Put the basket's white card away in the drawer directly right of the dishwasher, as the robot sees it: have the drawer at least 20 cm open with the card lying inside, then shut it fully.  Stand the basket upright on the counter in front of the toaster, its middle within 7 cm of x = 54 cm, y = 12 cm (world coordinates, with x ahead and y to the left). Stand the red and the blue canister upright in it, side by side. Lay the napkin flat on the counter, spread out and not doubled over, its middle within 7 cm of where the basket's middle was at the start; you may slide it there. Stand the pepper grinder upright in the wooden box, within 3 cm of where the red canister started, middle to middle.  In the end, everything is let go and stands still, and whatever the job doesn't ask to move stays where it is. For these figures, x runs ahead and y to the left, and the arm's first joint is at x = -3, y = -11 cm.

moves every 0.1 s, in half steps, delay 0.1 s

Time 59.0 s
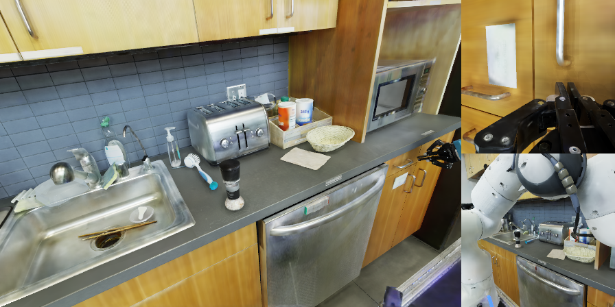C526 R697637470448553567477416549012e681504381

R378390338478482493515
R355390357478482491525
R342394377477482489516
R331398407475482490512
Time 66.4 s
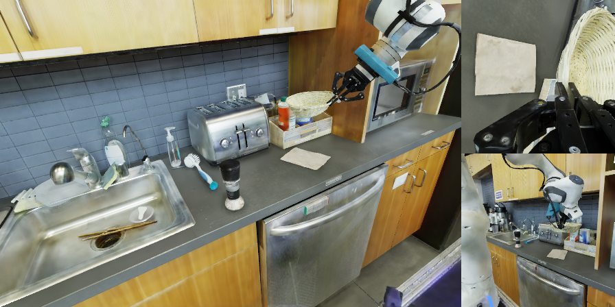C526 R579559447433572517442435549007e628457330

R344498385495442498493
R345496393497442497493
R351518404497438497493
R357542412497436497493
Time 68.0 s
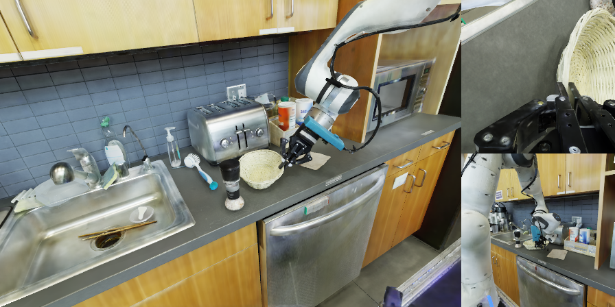C526 R533603419435573480424436515007e617469366

R502508499
R504506499
R504506499
R504506499
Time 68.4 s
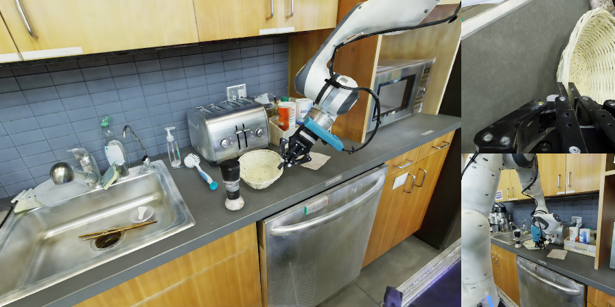C526 R532604420434573480425436514007e617470367

R504506499
R504506499
R504506499
R504506499
R504504499499500498529
R504504499499500498529
R504504499499500498528
R502498499498500501518
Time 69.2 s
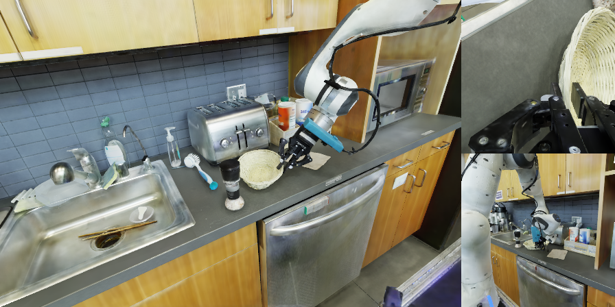C526 R533605420435573480424437515022e617470367

R500490500500500500509
R501488502
R498488501
R500488500
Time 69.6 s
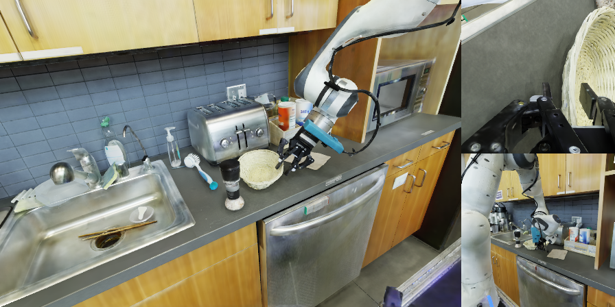C526 R533606420435573480424437515036e617470368

R500488500
R501490497
R500492496
R502496495
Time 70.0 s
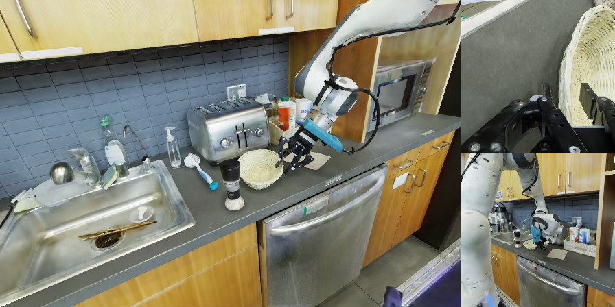C526 R533605420435573481424437515036e617470367

R523476500
R547454506
R560434525502500495505
R567420541508504488505
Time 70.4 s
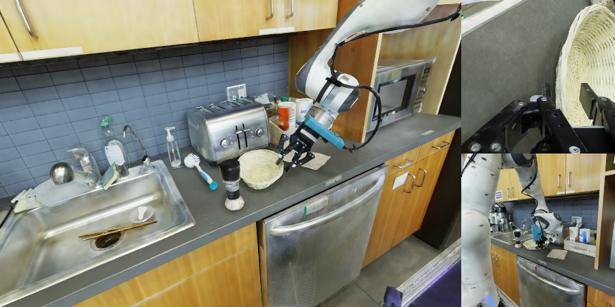C526 R536601423435574482424437515037e618468363

R559414578524510474519
R550414607537516461515
R540416630547522453526
R527418641550524450517
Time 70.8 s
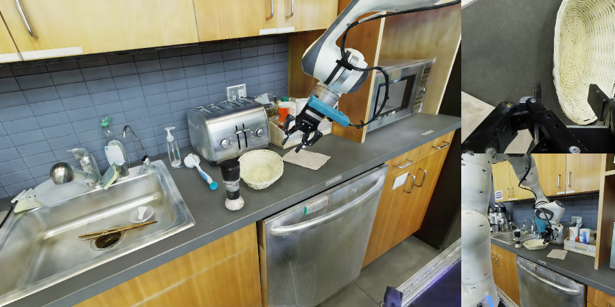C526 R545587438448586498415449511056e620464355

R518428636547522455524
R516440630545522460518
R515452620540520464515
R515460614539518466506
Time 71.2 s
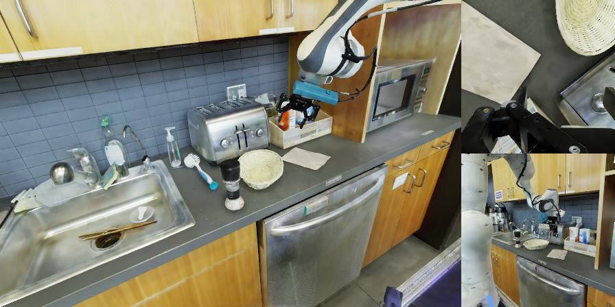C526 R549575456472593525406469511081e619462351

R511464609537518467505
R506470609539520466500
R504470616541522461500
R507468621543524456500
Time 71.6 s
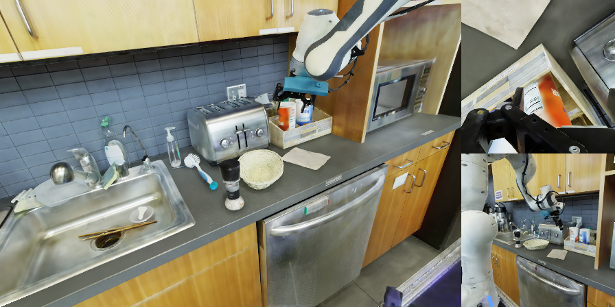C526 R552566470492588546403483516087e617463353

R506472615542524457500
R504474609537522461500
R499492579524514474500
R497506555513506482500
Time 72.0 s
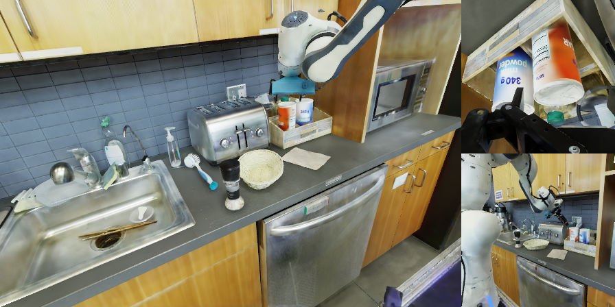C526 R554560482512578561403495525087e613465356

R498516535505502490500
R500518523501500491500
R500518517499500492500
R499518513499500492500
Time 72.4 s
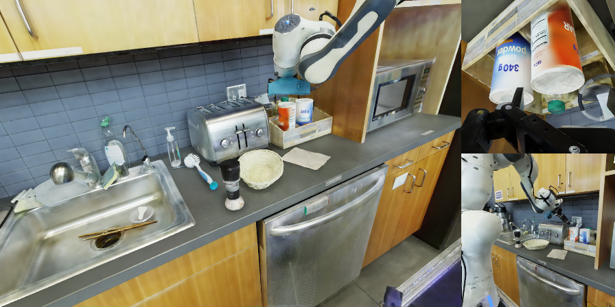C526 R554559486516575564404497527087e610467358

R496518512500500494500
R495514508
R498508505
hold
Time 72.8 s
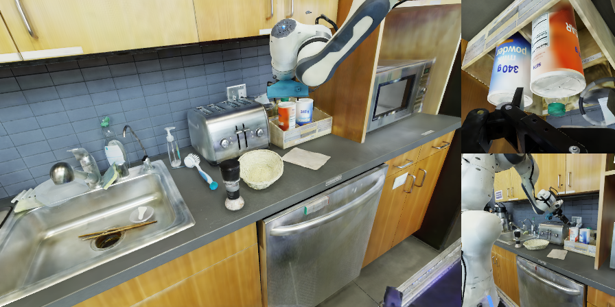C526 R553562487518575564404500527087e609468360

hold
R501496497
R501496497
R503498497
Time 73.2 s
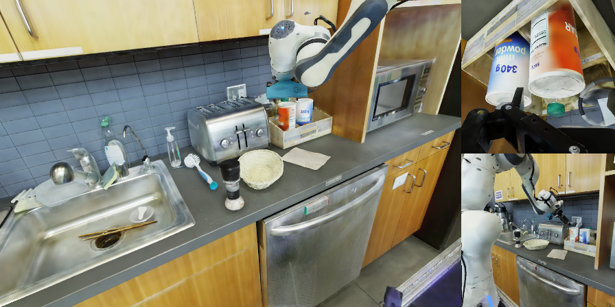C526 R553562488518575564404500527087e608469360

R503498497
R503498497
R503498497
R503498497
R503498497
R503498497
R503498497
R503498497
R503500497
R502500495
R502502495
R502502495
hold
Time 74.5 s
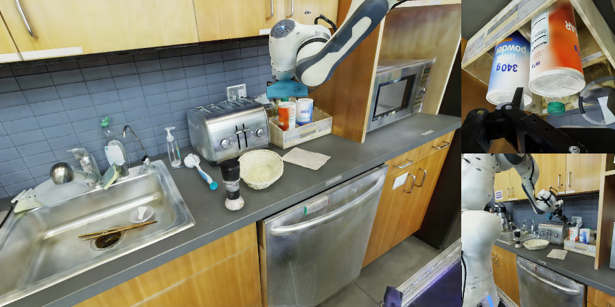C526 R553561487518575564404500527087e609469360

hold
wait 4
R506518515
R513536529
R515554541
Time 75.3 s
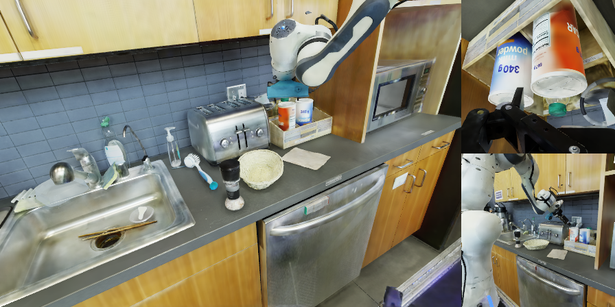C526 R554562487519575564404500527087e609469360

R510568550
R502566557
R496556563
R492544569503496503500
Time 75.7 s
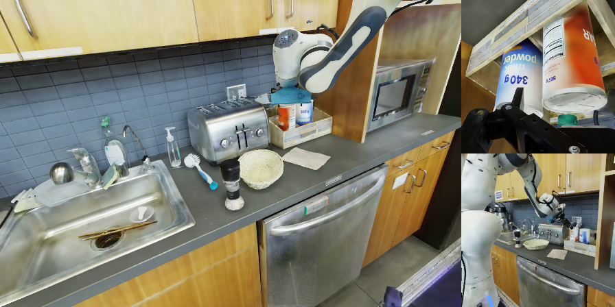C526 R558569490520575563404502528087e608471364

R492538571
R496538557
R494532547
R490522538
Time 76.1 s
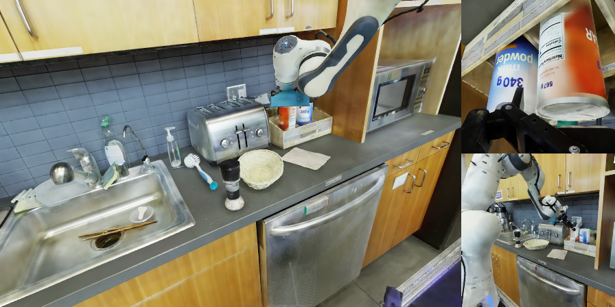C526 R559573496520575563404501529087e606474367

R490514529
R491512527
R490510525
R494510524
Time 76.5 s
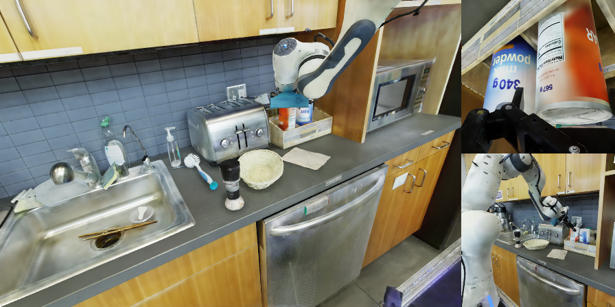C526 R558574497519575564404500528087e605475369

R496508518
R498504511
R497500503
R495496498
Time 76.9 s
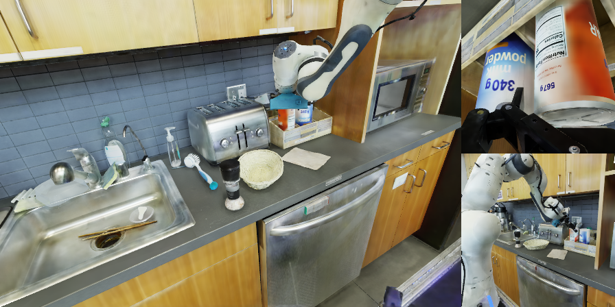C526 R558575500518574564404500527087e604477371

R496496495
R496496495
R498498494
R498498494
R498498494
R498498494
R500498494
R500498494
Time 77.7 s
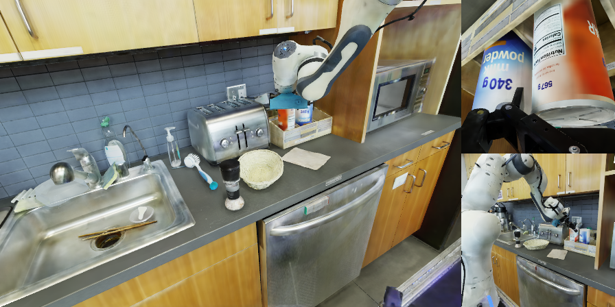C526 R557575500518574564404500527087e604477371

R500498496
R502498495
R502498495
R502498495
R502498495
R502500495
R504500494
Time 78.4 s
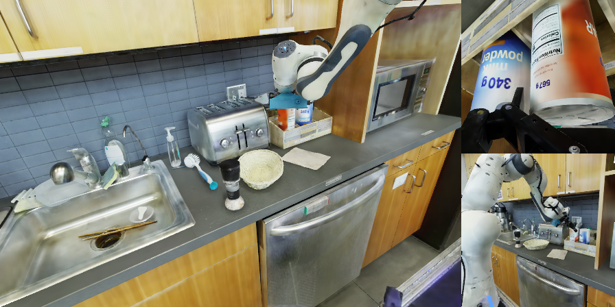C526 R557575500518574565404500526087e604477371

R504502494
R503502497
hold
hold
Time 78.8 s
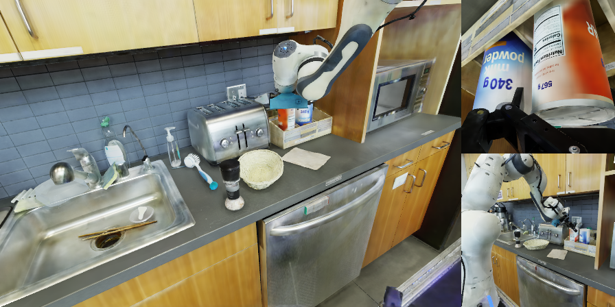C526 R557575500518574564404500526087e604477371

hold
hold
R500500500498500501460
R500500500498500501460
R500500500498500501460
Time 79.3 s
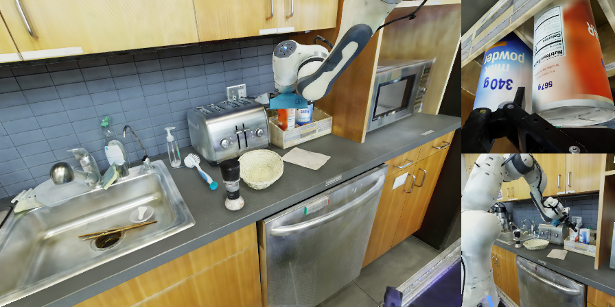C526 R557575500518574564404500526080e604477371

R503502501498500501460
R503502501498500501460
R503502501500500500460
hold
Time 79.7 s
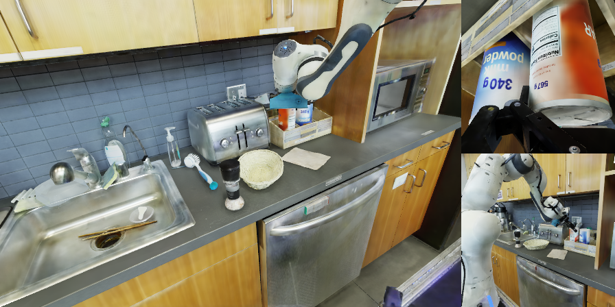C526 R557575500517575564404500526076e605476370

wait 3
R503472501
R503440501
R503398501
R500358500
R497340497
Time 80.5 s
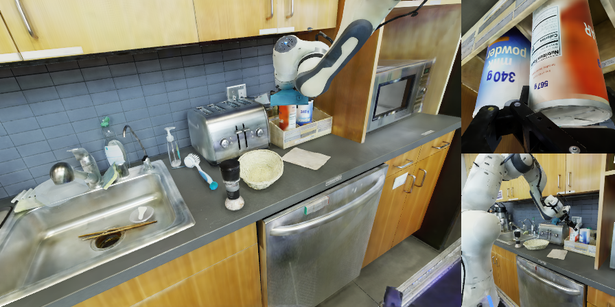C526 R558570499518576563404500527076e606475369

R494338496
R487368464503496501490
R481400437501492502490
R469430394499488503490
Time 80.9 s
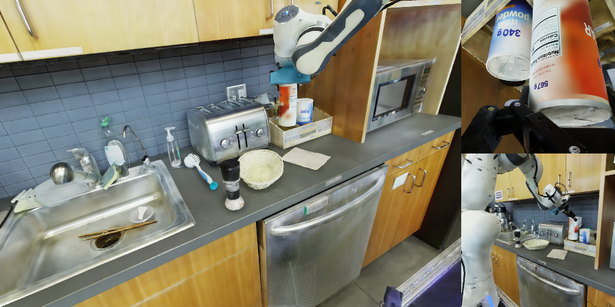C526 R557551497517575563403500526076e610469362

R462446356500486504490
R443464335501484504490
R430474328503482503490
R415486333504482500490
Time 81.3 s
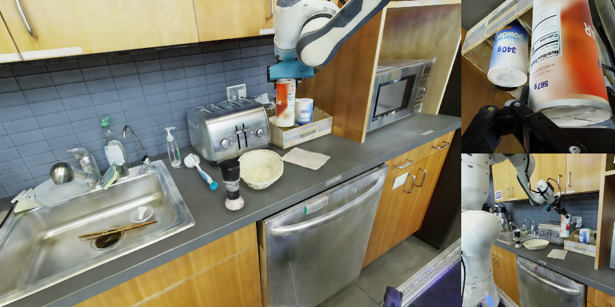C526 R550547479510577563402499518076e615463351

R409496346508482499490
R403504359510484498490
R398508369510484498490
R401510383511486500490
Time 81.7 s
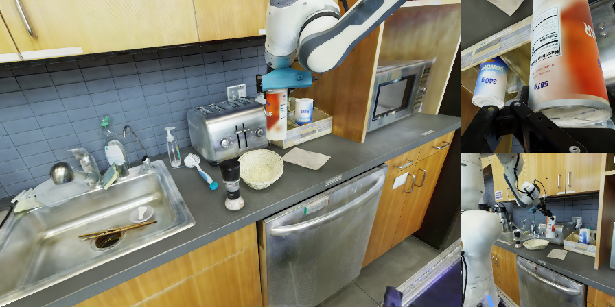C526 R535551454504578563400500507076e618460342

R405510394511486500490
R431520428511490500490
R451532459511494502490
R471520490510500503490
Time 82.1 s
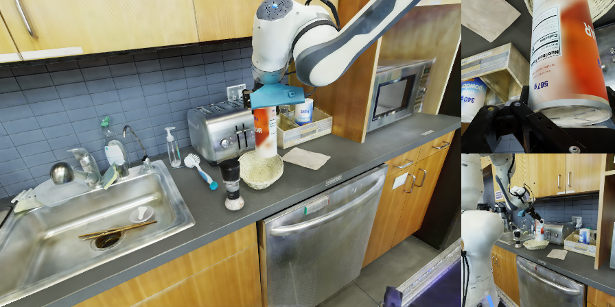C526 R522557436500577563400501499076e616460340

R479506508510502503490
R480490516508500505490
R478478517508500505490
R478474515508500505490
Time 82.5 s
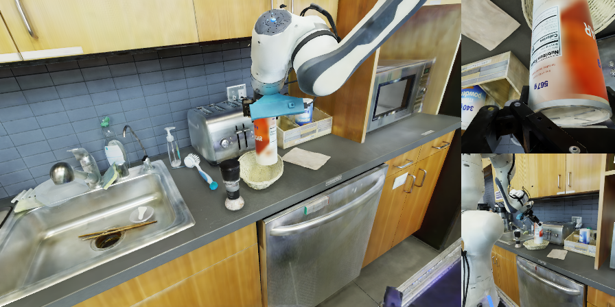C526 R522562434501577564400503499076e614461340

R478474515508500505490
R478476515508500505490
R483484511506500504490
R487492505
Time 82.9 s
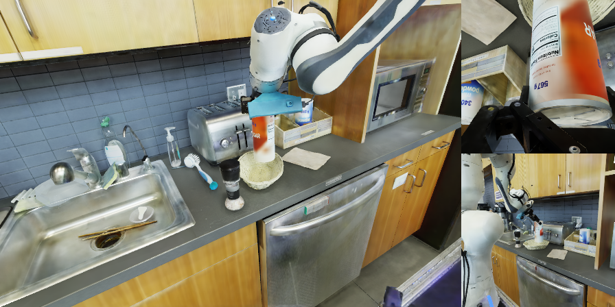C526 R521559435500575566400501499076e614461340

R492500503
R497504503
R501506502
R501504504
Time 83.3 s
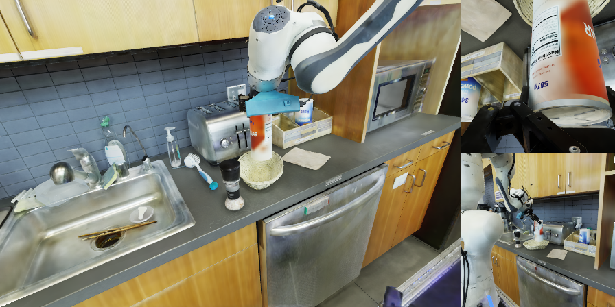C526 R519559435499574567400500499076e614461340

hold
hold
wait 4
R501522502
R500544504
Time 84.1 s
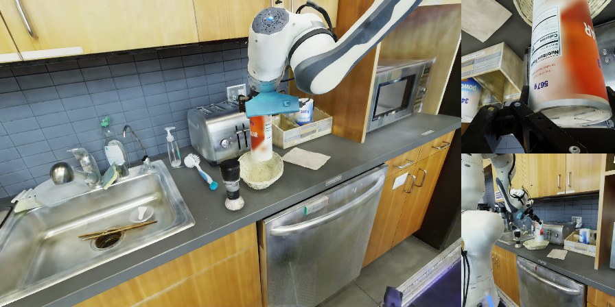C526 R519559436500574567400500499076e613461341

R500562504
R498574505
R496566501
R496556500
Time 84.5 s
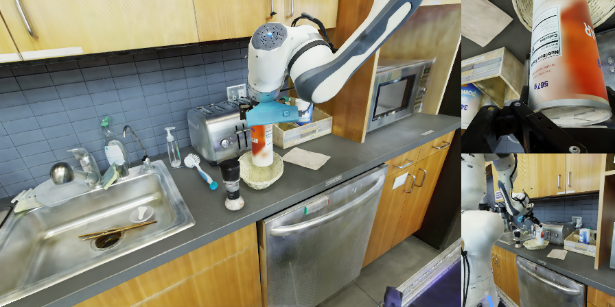C526 R520566437501574567400501500076e610462344

R496546500
R495540498
R495526498
R495516498
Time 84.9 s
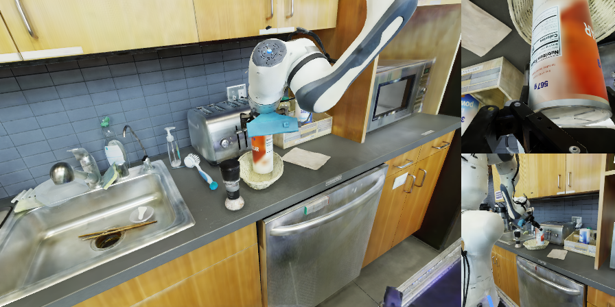C526 R520573437501574567400501500076e607464346

R495508498
R497508497
R497508497
R497508497
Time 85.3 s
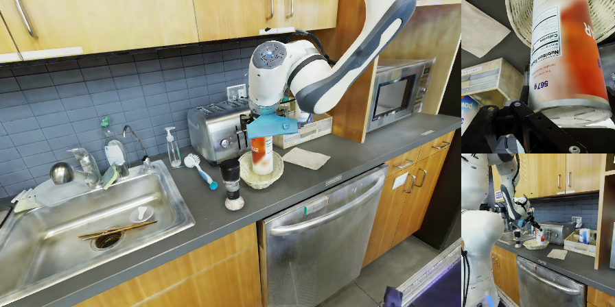C526 R519574437501574567400501500076e607464347

R499508496
R499508496
R500508496
R500508496
